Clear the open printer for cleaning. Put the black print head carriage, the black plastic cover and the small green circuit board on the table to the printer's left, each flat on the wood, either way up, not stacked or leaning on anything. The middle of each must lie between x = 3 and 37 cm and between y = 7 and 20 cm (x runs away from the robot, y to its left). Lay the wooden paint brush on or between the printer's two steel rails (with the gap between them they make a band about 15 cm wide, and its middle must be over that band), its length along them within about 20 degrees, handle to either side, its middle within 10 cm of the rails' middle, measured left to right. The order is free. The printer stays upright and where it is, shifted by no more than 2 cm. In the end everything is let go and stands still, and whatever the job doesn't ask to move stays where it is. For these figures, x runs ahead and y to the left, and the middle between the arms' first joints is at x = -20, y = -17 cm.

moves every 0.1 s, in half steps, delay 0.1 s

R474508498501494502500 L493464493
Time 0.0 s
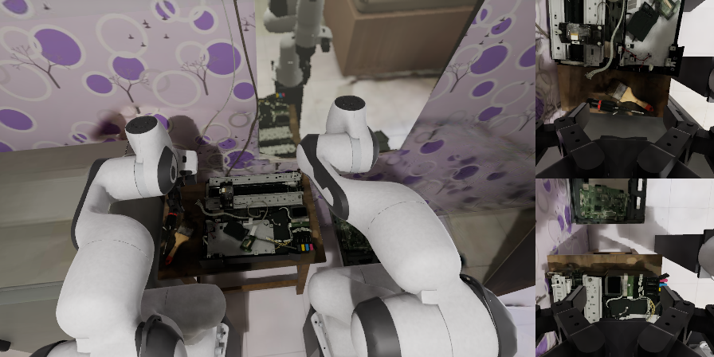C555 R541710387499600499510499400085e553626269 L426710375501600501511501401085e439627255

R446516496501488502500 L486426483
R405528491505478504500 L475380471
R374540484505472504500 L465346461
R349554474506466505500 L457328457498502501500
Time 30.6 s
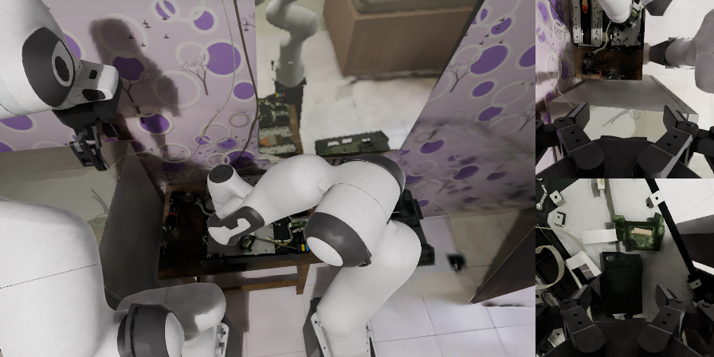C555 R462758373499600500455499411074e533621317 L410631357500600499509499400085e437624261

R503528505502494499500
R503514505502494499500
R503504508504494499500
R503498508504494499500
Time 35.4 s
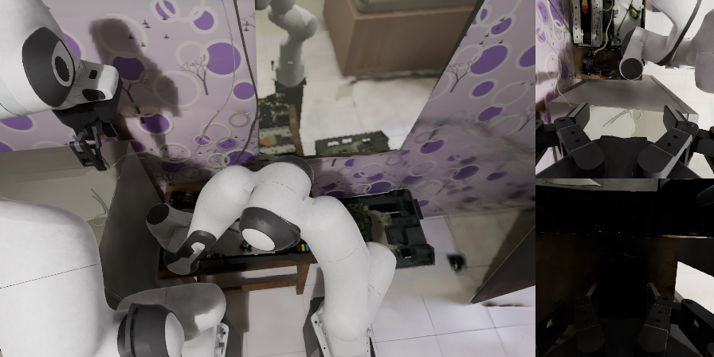C555 R416781356500600500511500401053e500642333 L410631357500600499509499400085e437624261

hold
hold
hold
hold
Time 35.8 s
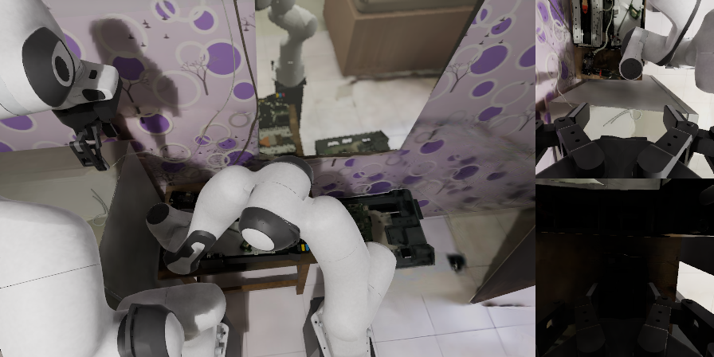C555 R416781356500600500510500401053e500642333 L410631357500600499509499400085e437624261

R502498499500500500514
R502498499500500500513
R502498499500500500513
R502498499500500500507
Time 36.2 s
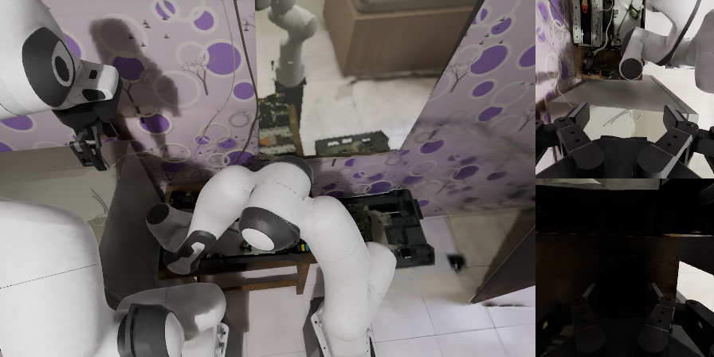C555 R416781356500600500510500400062e500642333 L410631357500600499509499400085e437624261

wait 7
R505478497
R509458496500498500500
R514424495500484500492
R524398495499470498492
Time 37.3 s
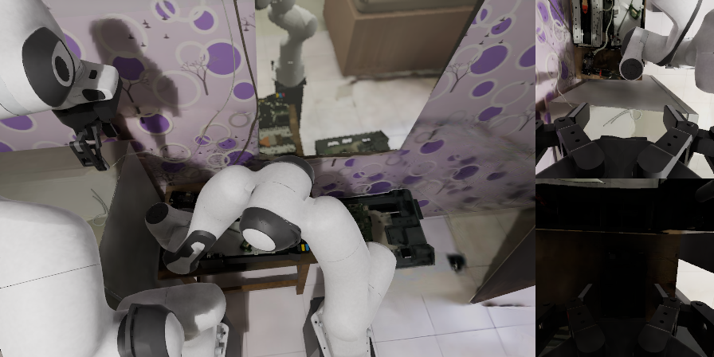C555 R415778356499600501510501401064e501640332 L410631357500600499509499400085e437624261

R548372498498454497495
R569356500498442497500
R606366504498436497500
R634382503497432495500
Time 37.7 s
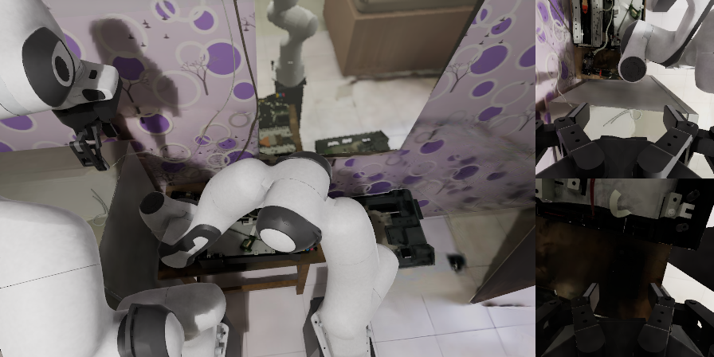C555 R417761357498600502531502405058e511633328 L410631357500600499509499400085e437624261

R662418504497432495500
R676448503497432495500
R685474502496430498500
R688488502496430498500
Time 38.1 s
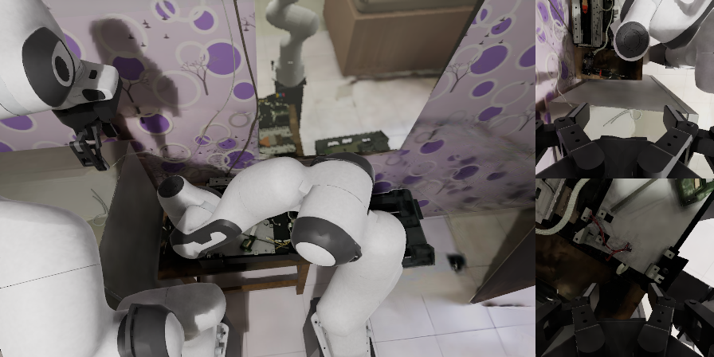C555 R436749360500600501560501420058e526623318 L410631357500600499509499400085e437624261

R678494502497434500500
R664498504500436503500
R636504502499444506500
R613510501499452506500
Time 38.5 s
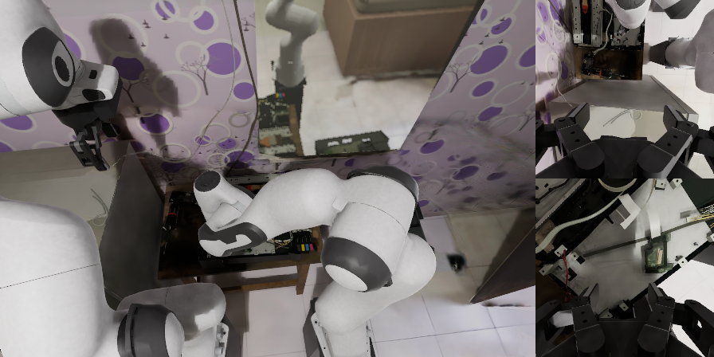C555 R460749362502600500582498443058e538619307 L410631357500600499509499400085e437624261

R578516496499466506500
R553522495499476506500
R527516493499484506500
R513510494498490504500
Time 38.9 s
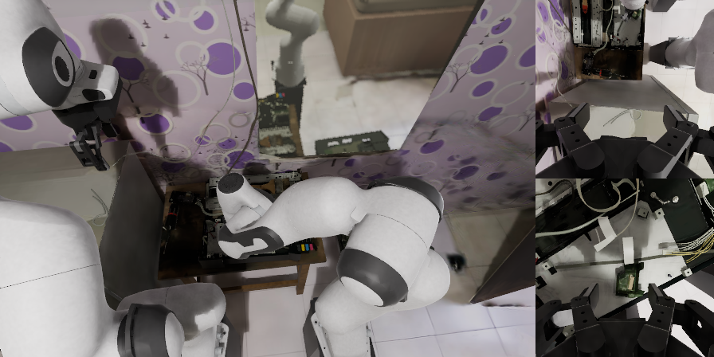C555 R472751362502600501590499456058e544618302 L410631357500600499509499400085e437624261

R505504497498492504500
R502500499498494504500
R502498499498494504500
R502498499498496504500
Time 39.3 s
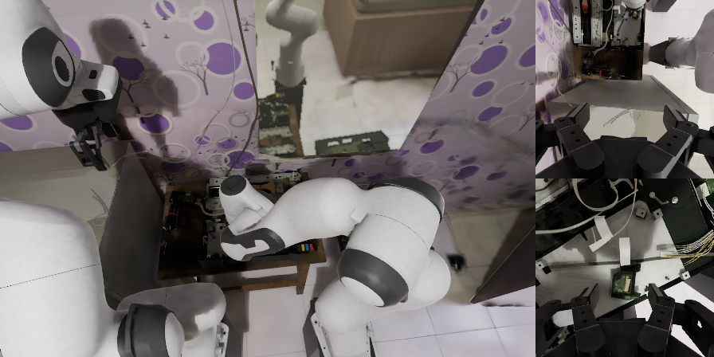C555 R473752362502600501591499458058e544618301 L410631357500600499509499400085e437624261

R502498499498496504500
hold
hold
hold
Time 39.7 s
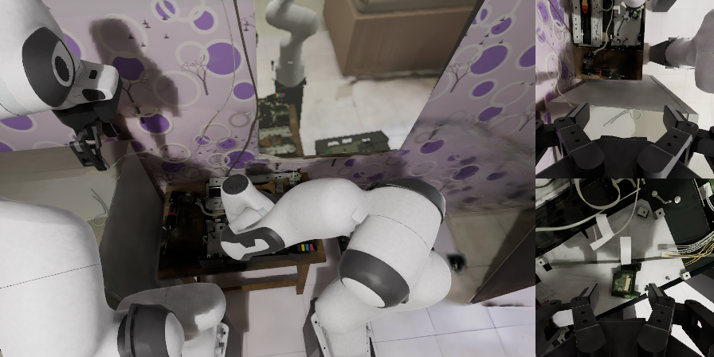C555 R473752362500600500592500460058e545618301 L410631357500600499509499400085e437624261

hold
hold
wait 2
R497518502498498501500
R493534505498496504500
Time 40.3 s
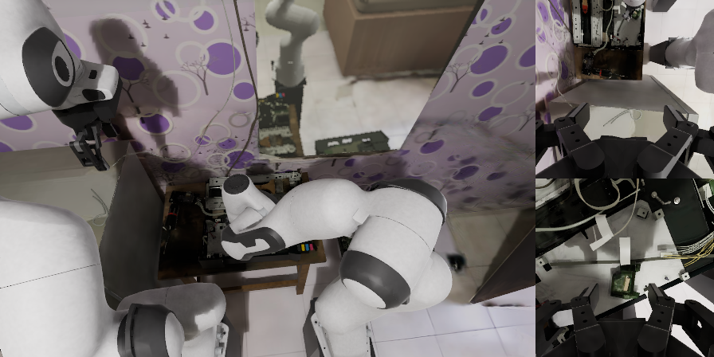C555 R474752362500600500592500460058e545618301 L410631357500600499509499400085e437624261

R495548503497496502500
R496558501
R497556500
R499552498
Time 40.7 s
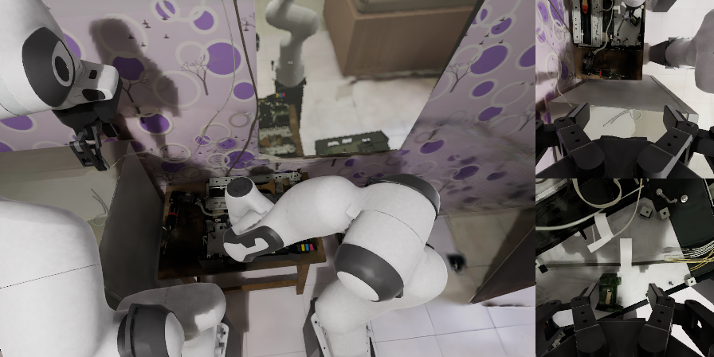C555 R474757362498600500592502461058e543618304 L410631357500600499509499400085e437624261

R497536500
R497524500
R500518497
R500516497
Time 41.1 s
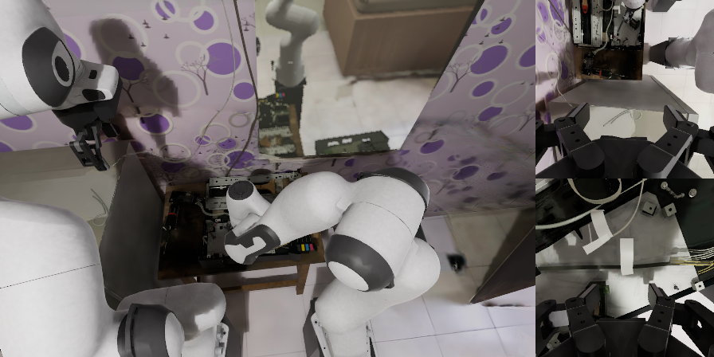C555 R473760362497600500592503461058e540619307 L410631357500600499509499400085e437624261

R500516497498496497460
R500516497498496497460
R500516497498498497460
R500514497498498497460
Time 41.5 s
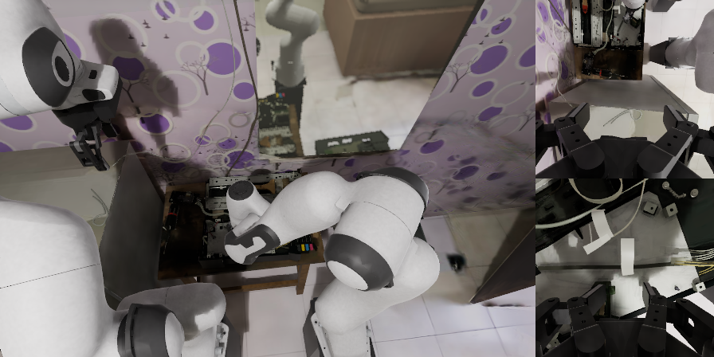C555 R473761362497600500592503462041e540619307 L410631357500600499509499400085e437624261

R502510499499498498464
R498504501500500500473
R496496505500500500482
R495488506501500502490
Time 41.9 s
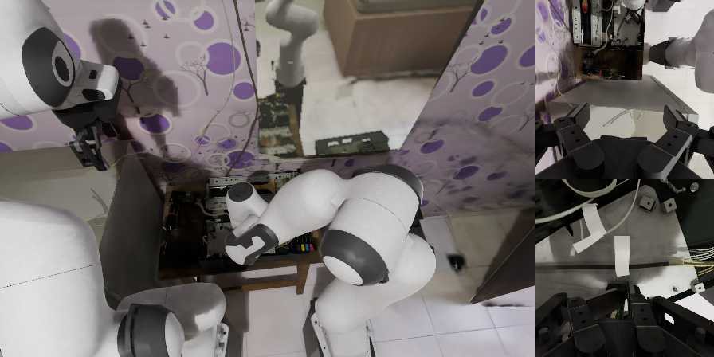C555 R474763361499600498593500462005e538619309 L410631357500600499509499400085e437624261

R495488506
R495486506
R495486506
R495486506
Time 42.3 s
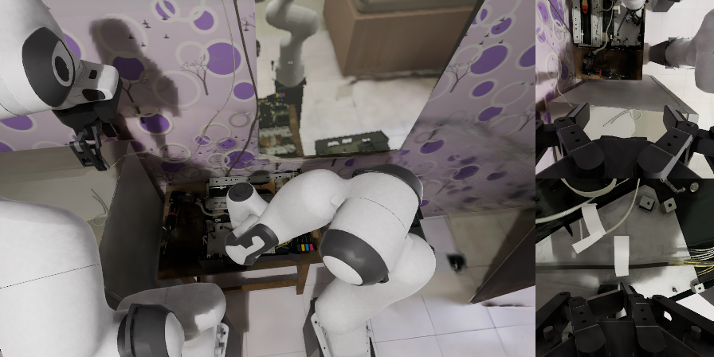C555 R474763361499600498593500463000e538619309 L410631357500600499509499400085e437624261

R495486506
R495486506
R495488506
R496470491
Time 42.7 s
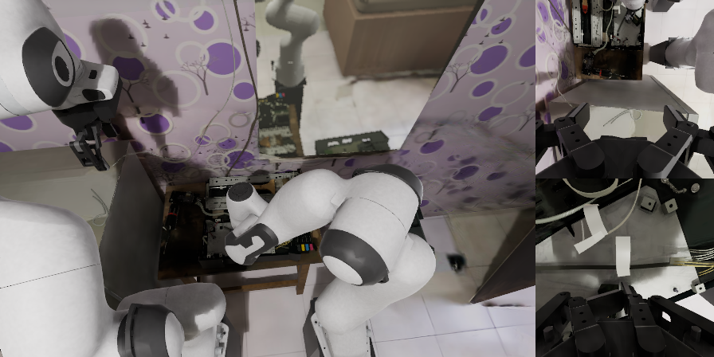C555 R474763361499600498593501463000e539619309 L410631357500600499509499400085e437624261

R499452474
R493422476500508500500
R483396480501516502500
R441392500501526502500
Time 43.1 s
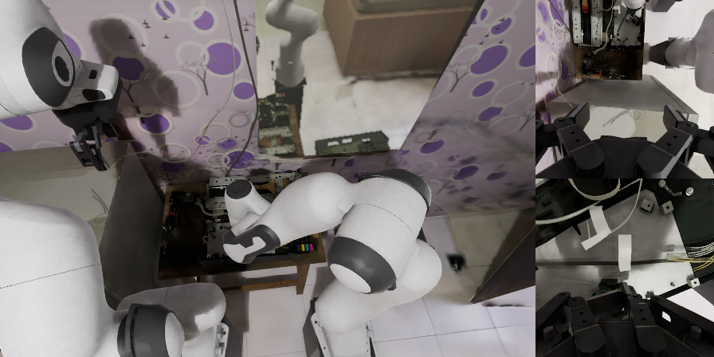C555 R473757361499600498593500462000e541619305 L410631357500600499509499400085e437624261

R404398514501534502500
R366432528500540500500
R344466539496542498500
R334496549495542496500
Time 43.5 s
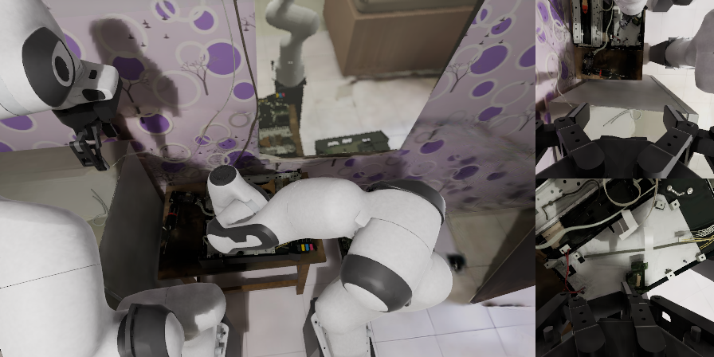C555 R461742364496600502587504450000e543619302 L410631357500600499509499400085e437624261

R328516555492542496500
R323532558492544496500
R321538558492544496500
R332568550492544496500
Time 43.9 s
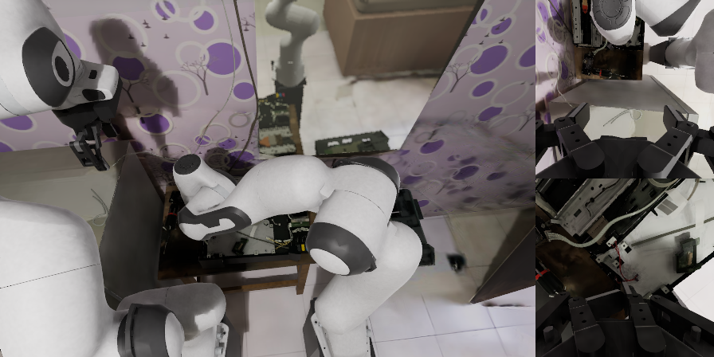C555 R438740372496600502576504435000e530622316 L410631357500600499509499400085e437624261

R344594542492544496500
R382630524494542495500
R417654514495542496500
R447646505498536497500
